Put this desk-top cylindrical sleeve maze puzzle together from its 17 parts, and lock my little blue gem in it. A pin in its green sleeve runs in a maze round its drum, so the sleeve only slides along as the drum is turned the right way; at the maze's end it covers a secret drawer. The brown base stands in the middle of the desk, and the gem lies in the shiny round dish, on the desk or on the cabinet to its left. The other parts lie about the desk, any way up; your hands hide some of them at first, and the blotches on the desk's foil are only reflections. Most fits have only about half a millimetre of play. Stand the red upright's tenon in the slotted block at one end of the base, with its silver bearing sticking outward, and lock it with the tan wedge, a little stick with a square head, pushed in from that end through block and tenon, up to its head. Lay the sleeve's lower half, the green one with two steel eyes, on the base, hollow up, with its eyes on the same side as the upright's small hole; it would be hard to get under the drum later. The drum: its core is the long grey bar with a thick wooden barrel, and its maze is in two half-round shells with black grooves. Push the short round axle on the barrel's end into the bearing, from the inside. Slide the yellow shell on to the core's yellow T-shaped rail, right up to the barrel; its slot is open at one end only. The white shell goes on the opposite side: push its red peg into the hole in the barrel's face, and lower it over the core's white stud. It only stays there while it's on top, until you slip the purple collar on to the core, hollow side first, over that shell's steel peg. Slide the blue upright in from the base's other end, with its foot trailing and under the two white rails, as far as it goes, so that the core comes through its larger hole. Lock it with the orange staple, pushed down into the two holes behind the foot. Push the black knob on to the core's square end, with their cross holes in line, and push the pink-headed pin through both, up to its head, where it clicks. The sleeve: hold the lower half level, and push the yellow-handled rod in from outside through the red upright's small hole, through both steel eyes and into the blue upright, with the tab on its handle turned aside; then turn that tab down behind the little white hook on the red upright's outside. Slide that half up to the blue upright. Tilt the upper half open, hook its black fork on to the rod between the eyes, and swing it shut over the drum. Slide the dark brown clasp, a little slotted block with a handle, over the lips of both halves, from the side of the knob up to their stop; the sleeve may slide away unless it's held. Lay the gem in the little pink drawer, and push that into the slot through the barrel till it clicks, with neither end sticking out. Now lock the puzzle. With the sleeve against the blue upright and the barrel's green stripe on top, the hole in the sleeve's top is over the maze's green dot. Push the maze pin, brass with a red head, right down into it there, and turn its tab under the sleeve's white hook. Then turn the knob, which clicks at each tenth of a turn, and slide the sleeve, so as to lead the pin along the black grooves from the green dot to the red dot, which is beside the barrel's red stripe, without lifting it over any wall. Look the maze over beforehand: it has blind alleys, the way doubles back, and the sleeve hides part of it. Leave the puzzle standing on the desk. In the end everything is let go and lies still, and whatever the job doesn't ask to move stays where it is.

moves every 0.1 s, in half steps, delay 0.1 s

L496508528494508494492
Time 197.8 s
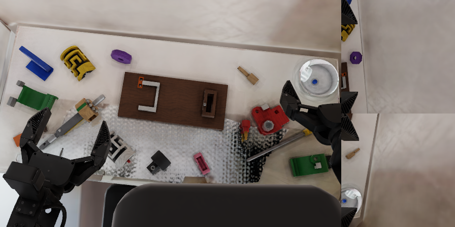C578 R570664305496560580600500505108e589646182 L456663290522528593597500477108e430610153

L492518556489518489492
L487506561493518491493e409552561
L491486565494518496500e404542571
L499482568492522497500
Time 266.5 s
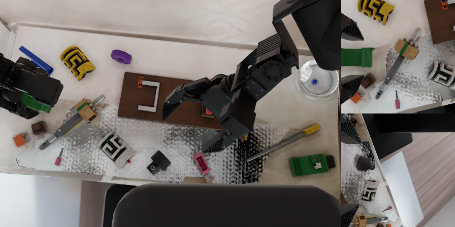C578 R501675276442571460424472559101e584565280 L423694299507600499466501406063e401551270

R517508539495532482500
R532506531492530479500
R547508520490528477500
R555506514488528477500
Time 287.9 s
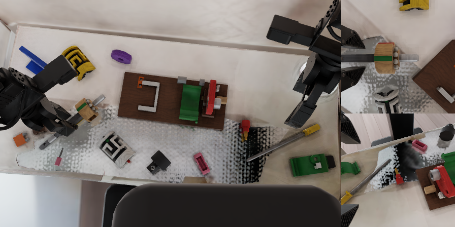C578 R564684290483590459538544581101e593555273 L436711288524597495559481421034e384580260

L500502500500500500467
L500500500500500500476
L500500500500500500487
L500500500500500500487
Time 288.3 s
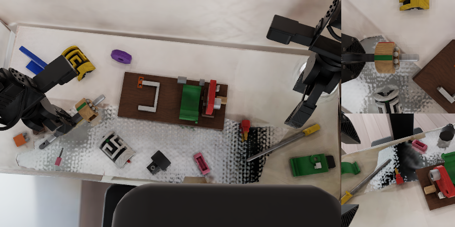C578 R564684290483590459538544581101e593555273 L436711287524597495559481421014e384579260

L500500500500500500487
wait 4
L498456500
L496412502
L533414519506512502490
L562438531510526505490
L574466526507532507490
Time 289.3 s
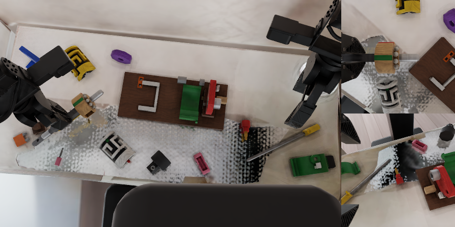C578 R564684290483590459538544581101e593555273 L439698289522597495555483418015e383575257

L573486520505530508490
L555496510502524506490
L555496512504524504490
L561494519506526506490
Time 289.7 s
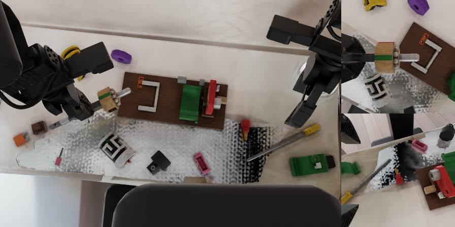C578 R564684290483590459538544581101e593555273 L451694293516599495538489408015e395568272

L557494517504522506490
L555496516504522506490
L561496517506526506490
L555494516504524504490
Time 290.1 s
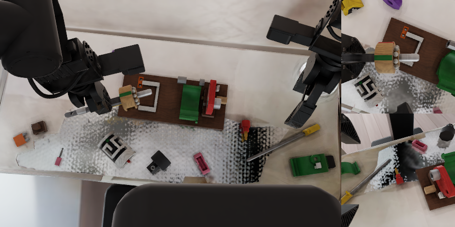C578 R564684290483590459538544581101e593555273 L463693296510599496523493403015e408566282

L555494516504524506490
L561494521505526508490
L557494515504522504490
L553496514504522506490
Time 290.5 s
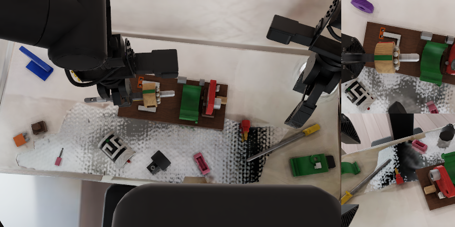C578 R564684290483590459538544581101e593555273 L474692300505600497505497400015e423564289

L553496516506524506490
L553496514506520504490
L535510511502514504490
L527520508502510502490
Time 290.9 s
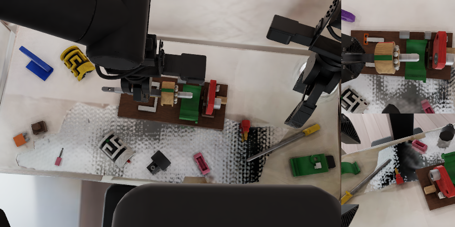C578 R564684290483590459538544581101e593555273 L484691303501600500491500400015e434563293

L520520506502508502490
L512520501
L506518500e496528506
L502518500e488530505
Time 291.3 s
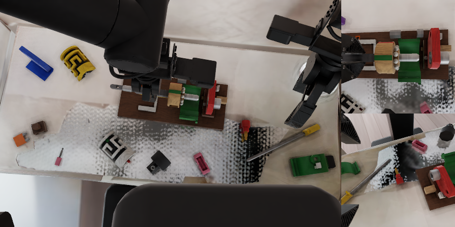C578 R564684290483590459538544581101e593555273 L487695304499600501486501401015e440566294

L502516498
L502516498
L502516500
L502512500
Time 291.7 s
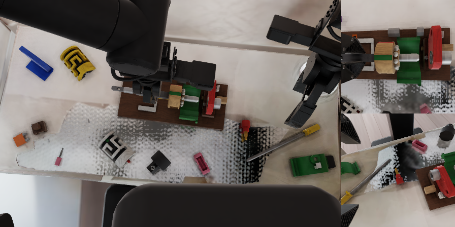C578 R564684290483590459538544581101e593555273 L487698304500600501487501401015e438570295

L500506500
Le492510501
Le490510501
hold
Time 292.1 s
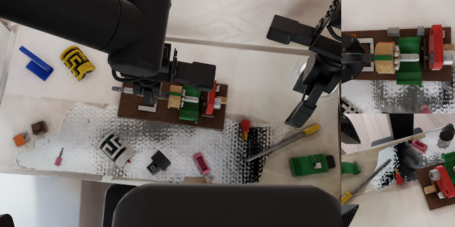C578 R564684290483590459538544581101e593555273 L487699304499600501486501401015e438572295

hold
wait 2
L504502502
L506504504
L510504505
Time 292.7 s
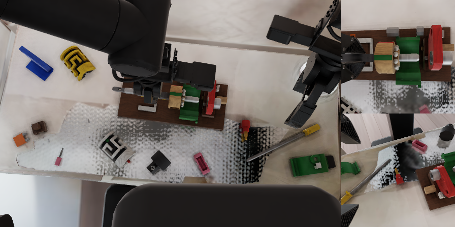C578 R564684290483590459538544581101e593555273 L487700304500600501487501401015e438573296

L514502501
L519502493
L519504491e504524502
L515504493e498526502
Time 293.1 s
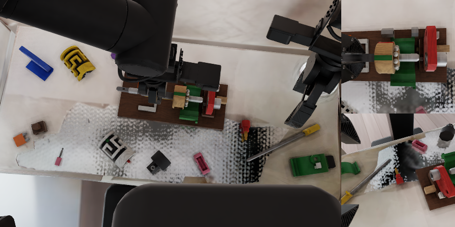C578 R564684290483590459538544581101e593555273 L490700304499600501486501401014e440574296

L514502495
L514500497
L512500499
L512500499
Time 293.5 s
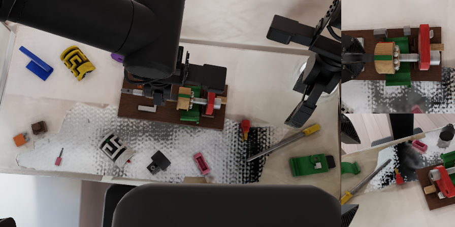C578 R564684290483590459538544581101e593555273 L493700303500600501486501401014e440577296

L512500497e502518502
L510500499e498520502
L508502499
hold
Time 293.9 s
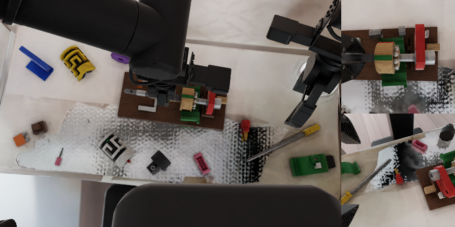C578 R564684290483590459538544581101e593555273 L494700303500600501486501401014e441579297

hold
hold
L510500499502498500490
L518500497
L520500498
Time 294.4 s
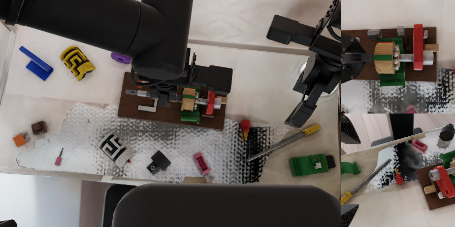C578 R564684290483590459538544581101e593555273 L496700302499600501487501401014e442580297

L516498499
L516498499500500502490
L518500499e510522501
L518500497e504526500
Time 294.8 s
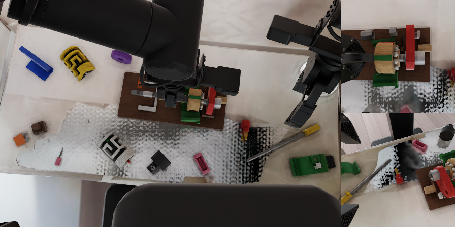C578 R564684290483590459538544581101e593555273 L499700302498600501487501401014e445581297

L512500497
L506500500
hold
hold
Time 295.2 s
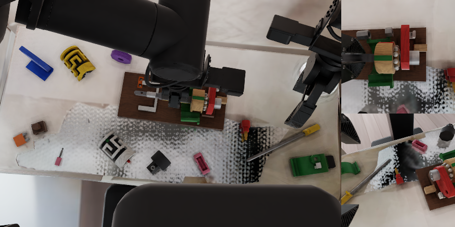C578 R564684290483590459538544581101e593555273 L500700302498600501487501401014e445584297

Le496510500
Le496510500
hold
hold
hold
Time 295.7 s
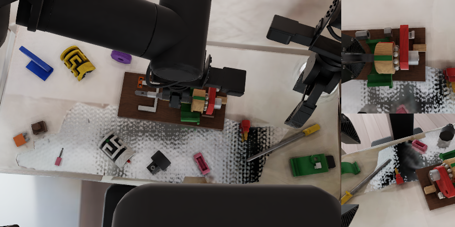C578 R564684290483590459538544581101e593555273 L501700302499600501487501401014e445585297

L500500500500500500516
L500500500500500500516
L500500500500500500513
L498500500500500500506
hold
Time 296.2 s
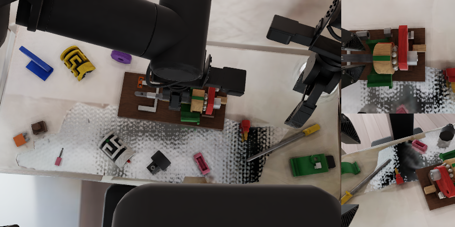C578 R564684290483590459538544581101e593555273 L501700302499600501487501401027e445585297

hold
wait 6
L496460502502506500500
L492418503502512500500
L481436513504524500540
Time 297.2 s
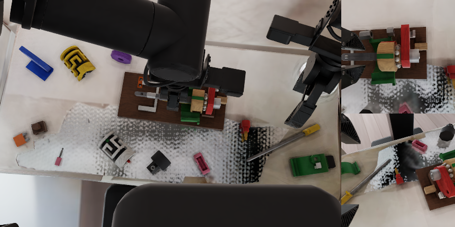C578 R564684290483590459538544581101e593555273 L500693301498600501483501401029e443580297

L468476522506534500540
L455504512504536504540
L455508512506538504540
L455508512504538502531
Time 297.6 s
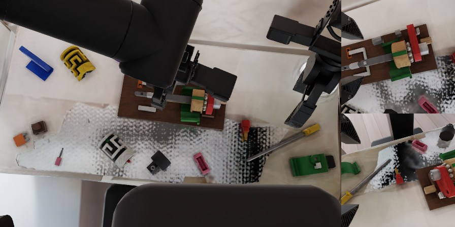C578 R564684290483590459538544581101e593555273 L495691305499600506461505408072e438572295

L451508512504536504520
L451508516506536504508
L453510512504538504500e473476488
L451508514504536504500e473478488
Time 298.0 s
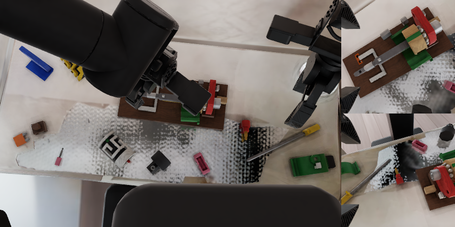C578 R564684290483590459538544581101e593555273 L487692309500600510437507423098e434566293

L453510512504534502500
L453508514504536502500
L451508514504536504500
L451508516504536504500
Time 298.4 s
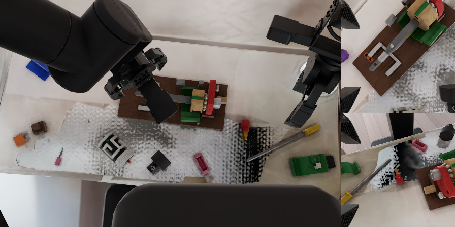C578 R564684290483590459538544581101e593555273 L479694311502599512418509443098e429562291

L452508518506536504500
L452508520506534504500
L454508518506536502500
L454508520506536502500
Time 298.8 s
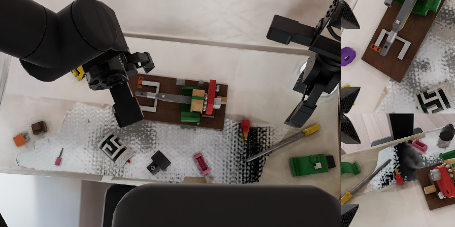C578 R564684290483590459538544581101e593555273 L471696314504599515406509468098e428558289

L452508520504536504500
L454508520506536504500
L454508522506536502500
L455508516504536502500
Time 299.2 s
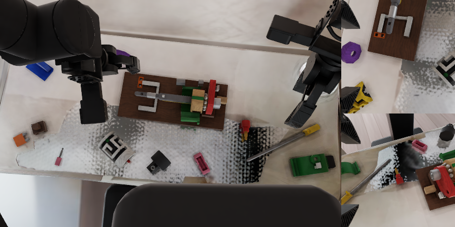C578 R564684290483590459538544581101e593555273 L463698318508598517400509496098e428556289

L452508520506536504500
L454508518506536504500
L456508519506536504500e490504499
L454508520506536502500e486506499
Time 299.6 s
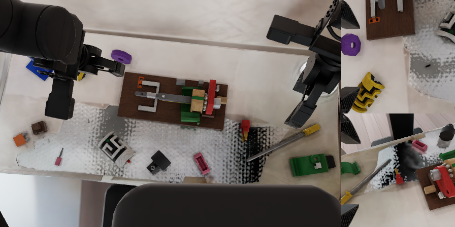C578 R564684290483590459538544581101e593555273 L455699321511598518403506524098e428555289

L456510519504534500500
L455510516504534504500
L455510516506536504500
L471506510504522502500e488508499
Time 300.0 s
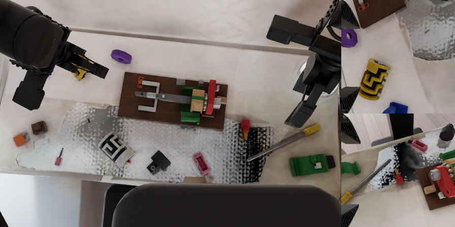C578 R564684290483590459538544581101e593555273 L447701324515597518413504549098e427556289

L473506508502518502500
L477506512504522500500
L473506514504520502500
L482506505500510502500
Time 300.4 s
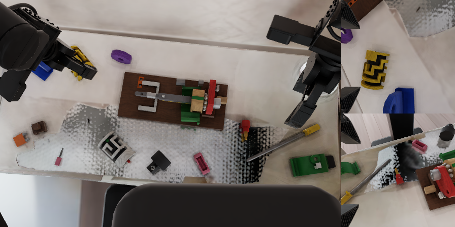C578 R564684290483590459538544581101e593555273 L442702326517597518422502563098e425557288

L488504505502510500500
L487504507502514500500
L481504507502512502500
L483504507502512502500
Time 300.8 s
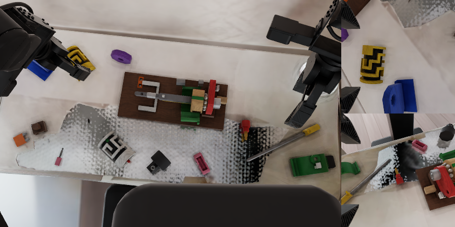C578 R564684290483590459538544581101e593555273 L439702327518597517428501569098e425558289

L486504505502512500500
L485504507502512500500e488506499
L490502503
hold
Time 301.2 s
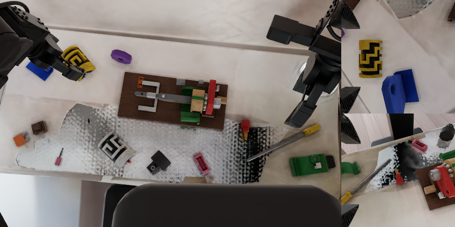C578 R564684290483590459538544581101e593555273 L437703328519597517434500575098e424559289

hold
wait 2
L506522504
L506538506
L506544504
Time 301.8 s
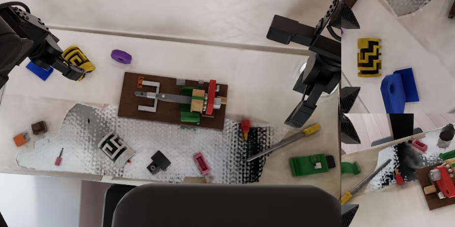C578 R564684290483590459538544581101e593555273 L437705328519597516434500576098e423561289

L504528502500500498500
L504522502
L502520504
L504520504
